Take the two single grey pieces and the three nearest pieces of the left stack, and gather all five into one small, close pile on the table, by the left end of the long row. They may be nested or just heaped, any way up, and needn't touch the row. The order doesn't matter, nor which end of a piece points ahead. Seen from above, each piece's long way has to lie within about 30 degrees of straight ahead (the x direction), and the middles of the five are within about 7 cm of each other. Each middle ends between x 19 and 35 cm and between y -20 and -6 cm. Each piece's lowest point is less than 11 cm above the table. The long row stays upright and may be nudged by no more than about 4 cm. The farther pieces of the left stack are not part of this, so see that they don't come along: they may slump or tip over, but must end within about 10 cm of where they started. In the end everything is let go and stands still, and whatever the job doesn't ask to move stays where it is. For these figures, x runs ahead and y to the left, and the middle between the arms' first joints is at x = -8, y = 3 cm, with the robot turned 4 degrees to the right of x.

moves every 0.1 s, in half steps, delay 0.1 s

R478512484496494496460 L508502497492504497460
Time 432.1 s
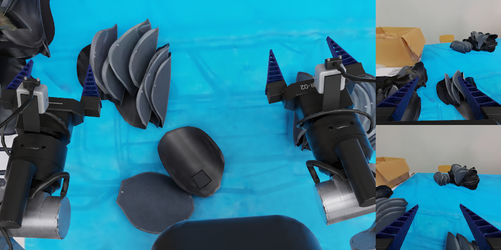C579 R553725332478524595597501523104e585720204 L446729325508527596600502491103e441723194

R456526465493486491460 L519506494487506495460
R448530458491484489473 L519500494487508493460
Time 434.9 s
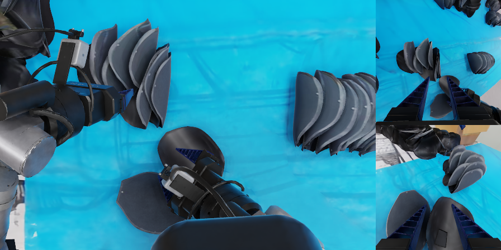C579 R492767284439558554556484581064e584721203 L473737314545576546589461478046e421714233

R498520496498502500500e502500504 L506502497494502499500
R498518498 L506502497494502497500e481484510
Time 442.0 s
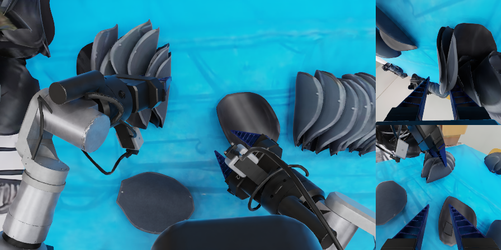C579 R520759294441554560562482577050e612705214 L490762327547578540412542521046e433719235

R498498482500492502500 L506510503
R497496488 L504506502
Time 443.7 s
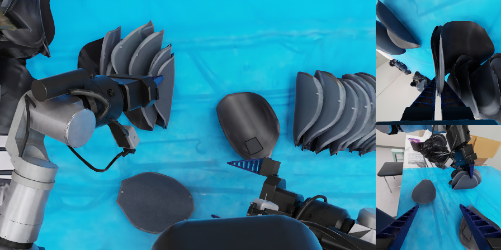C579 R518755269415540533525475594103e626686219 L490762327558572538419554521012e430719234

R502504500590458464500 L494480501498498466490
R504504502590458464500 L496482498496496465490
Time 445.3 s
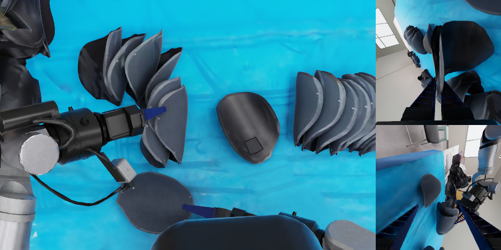C579 R504765260408534521467406507103e614703211 L492755308578555530441580506012e428721219

L511476493
L511476493
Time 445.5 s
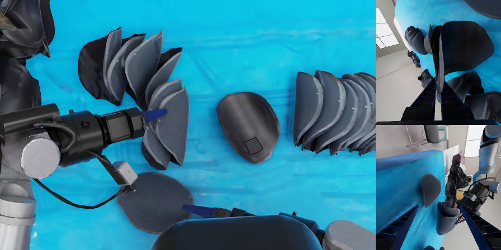C579 R504765260408534521467406507103e614703211 L493754307578555530441580506012e428721218

L509480493
L507484493
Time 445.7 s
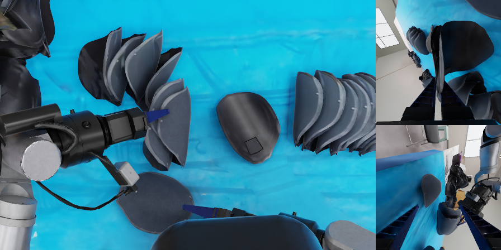C579 R504765260408534521467406507103e614703211 L494752306578555530441580506012e427721218

L507484495
L507486495
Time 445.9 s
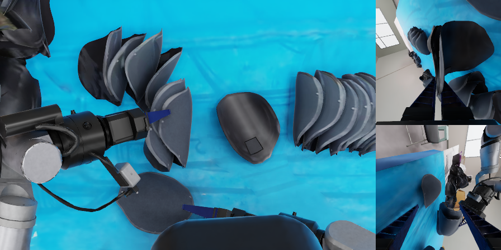C579 R504765260408534521467406507103e614703211 L494750306578555530441580506012e427721218

L507484495
L507488495
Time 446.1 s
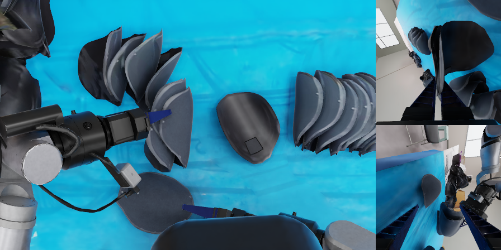C579 R504765260408534521467406507103e614703211 L495749306578555530441580506012e427721218

L504494498
hold
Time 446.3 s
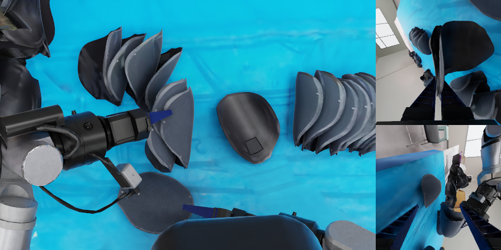C579 R504765260408534521467406507103e614703211 L495748305578555530441580506012e427721218

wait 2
L516486500493508509490
L530472499484514518490
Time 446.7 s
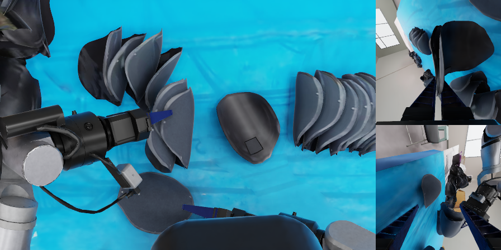C579 R504765260408534521467406507103e614703211 L496748305577557529440580505012e427721220

L540462504486518521490
L540470504485520523490
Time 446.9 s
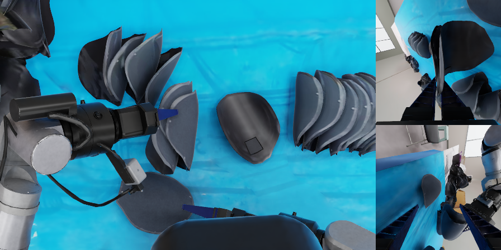C579 R504765260408534521467406507103e614703211 L499745305575563521435576503012e427719228

L536480504485520523490
L532484505485520523490
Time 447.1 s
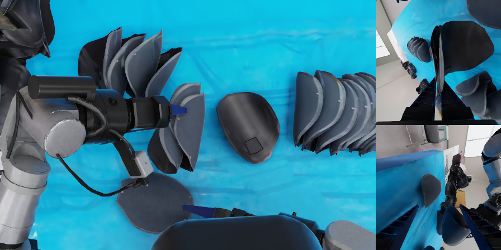C579 R504765260408534521467406507103e614703211 L503743305570570512429570504012e428716238

L532490503485520523490
L534490504486522521490
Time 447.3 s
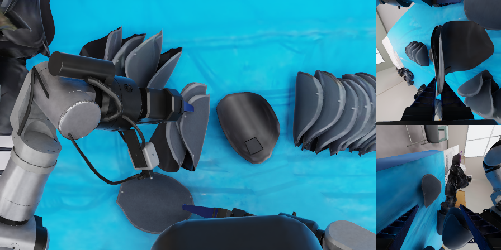C579 R504765260408534521467406507103e614703211 L506742305565576503424564506012e431712248

L536492502484522520490
L534492504484520520490e535430582
